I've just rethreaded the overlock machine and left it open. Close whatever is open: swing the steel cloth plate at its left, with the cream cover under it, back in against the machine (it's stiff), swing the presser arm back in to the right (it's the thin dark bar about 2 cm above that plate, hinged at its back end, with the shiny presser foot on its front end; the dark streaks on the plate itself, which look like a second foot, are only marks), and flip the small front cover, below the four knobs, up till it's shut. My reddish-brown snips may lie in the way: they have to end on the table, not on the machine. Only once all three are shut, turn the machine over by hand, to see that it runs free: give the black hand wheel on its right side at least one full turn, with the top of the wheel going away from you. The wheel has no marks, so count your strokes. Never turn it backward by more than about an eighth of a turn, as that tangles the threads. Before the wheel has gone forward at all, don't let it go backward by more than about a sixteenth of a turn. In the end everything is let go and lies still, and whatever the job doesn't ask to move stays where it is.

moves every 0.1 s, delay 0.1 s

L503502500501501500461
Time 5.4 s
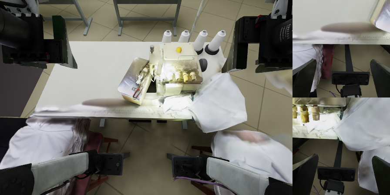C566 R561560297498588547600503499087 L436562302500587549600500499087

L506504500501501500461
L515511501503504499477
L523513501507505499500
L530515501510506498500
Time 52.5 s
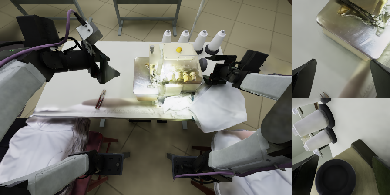C566 R574617345487554583495584446087 L466585321575542551557496418086

R499480502517500496500
R500486499512501496500
R499491496507501497500
R499494495505501498500
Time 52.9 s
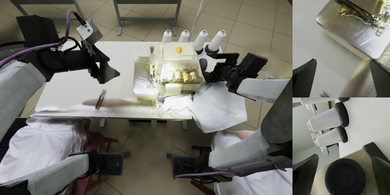C566 R575613348488544589497590456087 L466585321575542551557496418086

R499496494503500498500
R498498493503500498500
R493500496502500498500
R490500501502500498500
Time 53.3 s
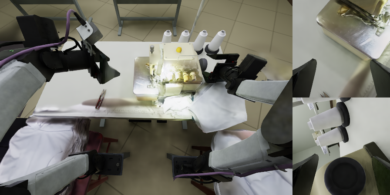C566 R574613346489543590497590457087 L466585321575542551557496418086

R491499503
R491500504
R491501502
R492502502
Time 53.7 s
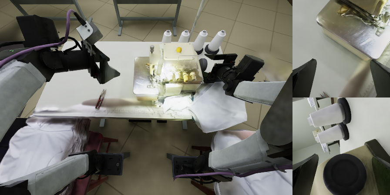C566 R571613347487541590498591459087 L466585321575542551557496418086

R492501502500503499500
R493500502500503498500
R493499502500503498500
R496499502500503498500
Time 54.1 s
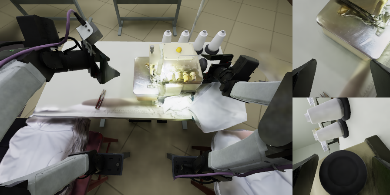C566 R568613347486541590498591458087 L466585321575542551557496418086

R499499502500503498500
R501500502500503498500
R501501501500503498500
R501501501500503498500
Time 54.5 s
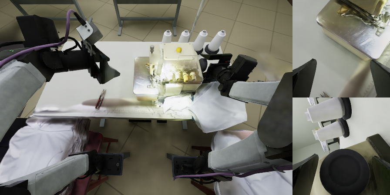C566 R567613347487541590498591459087 L466585321575542551557496418086

R501501501500503498500
hold
R502499501
hold
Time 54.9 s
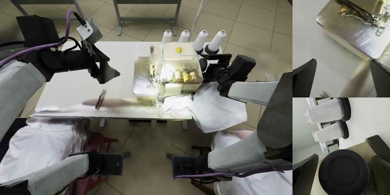C566 R567613347489541591498591459087 L466585321575542551557496418086

hold
R499501499498500500460
R499501499496499501460
R499503498491499501460
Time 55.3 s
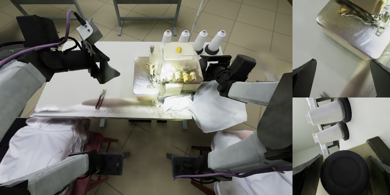C566 R567613347490541591499591459068 L466585321575542551557496418086

R499502499487499501460
R499504498480500501460
R499505497476500501460
R499505496473500501490
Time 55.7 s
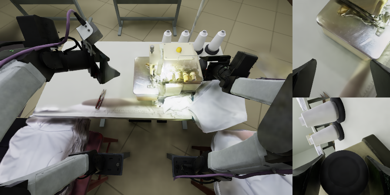C566 R567614347491551585499586448064 L466585321575542551557496418086

R499505495471500502490
R499505495471500502490
R499505494471499502490
R499505494471499503490
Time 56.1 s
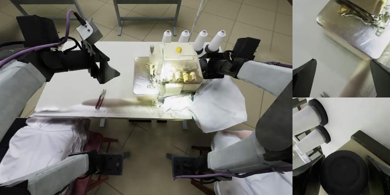C566 R567615346492573568499568427064 L466585321575542551557496418086

R499504494471500503490
R499503493472500503490
R499503493472500503490
R499503493473500503490
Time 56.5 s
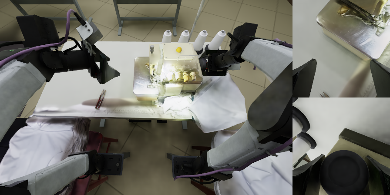C566 R567616345492591541499541409064 L466585321575542551557496418086

R499502493473500503490
R499501493475500503490
R499501493476500503490
R499500494482501503490
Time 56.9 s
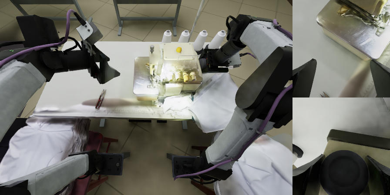C566 R567617344492599515499515401064 L466585321575542551557496418086

R499500495486501503490
R499500497492501503490
R499500498494501503490
R499500499497501503490
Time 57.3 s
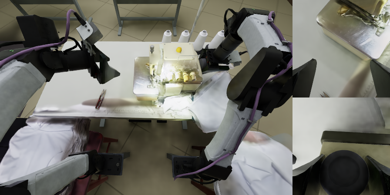C566 R567617343492600505499505400064 L466585321575542551557496418086

R499499499497501503490
R499500499497501503490
R499500500498501503490
R499500500498501503490
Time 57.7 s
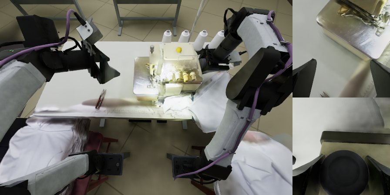C566 R567617343492600504499504400064 L466585321575542551557496418086

R498499499
R498499501
R508499501502500502524
R519498503505500502524
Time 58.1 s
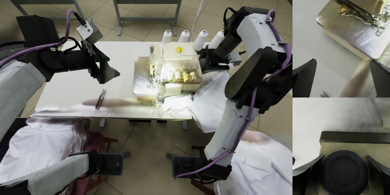C566 R567617343491600502499502400065 L466585321575542551557496418086

R525498504510500502522
R527501499512499500500
R518501496516498499500
R510494499521496498500
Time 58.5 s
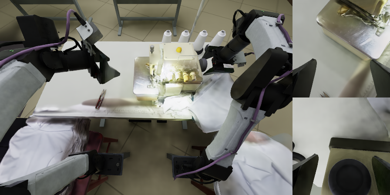C566 R575619344488598513495513401087 L466585321575542551557496418086

R506488505526496497500
R507487509529496496500
R508490510530497496500
R509492509530498496500
